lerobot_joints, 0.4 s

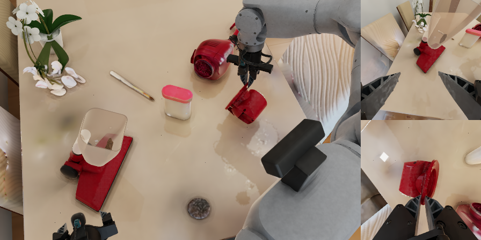R joints 16 -34 -46 -76 23 -12 71, 395 -358 124, -17 10 -98, 93 36 -12, 5. L joints 159 -26 -135 -133 -66 29 3, 355 287 178, 71 -25 -66, -35 -94 -2, 83. Camera -28 320 1106, 40 -37 -84, -67 -74 0
{"right_j1.pos": 16.5, "right_j2.pos": -33.9, "right_j3.pos": -45.8, "right_j4.pos": -76.0, "right_j5.pos": 23.1, "right_j6.pos": -11.6, "right_j7.pos": 70.8, "right_grip.pos": 6, "left_j1.pos": 159.4, "left_j2.pos": -26.2, "left_j3.pos": -134.9, "left_j4.pos": -133.2, "left_j5.pos": -65.7, "left_j6.pos": 28.6, "left_j7.pos": 3.2, "left_grip.pos": 100}

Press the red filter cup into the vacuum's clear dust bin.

{"right_j1.pos": 27.1, "right_j2.pos": -27.6, "right_j3.pos": -44.1, "right_j4.pos": -87.9, "right_j5.pos": 18.4, "right_j6.pos": -6.5, "right_j7.pos": 71.0, "right_grip.pos": 0, "left_j1.pos": 153.8, "left_j2.pos": -16.6, "left_j3.pos": -137.3, "left_j4.pos": -131.1, "left_j5.pos": -70.9, "left_j6.pos": 38.9, "left_j7.pos": -1.0, "left_grip.pos": 100}
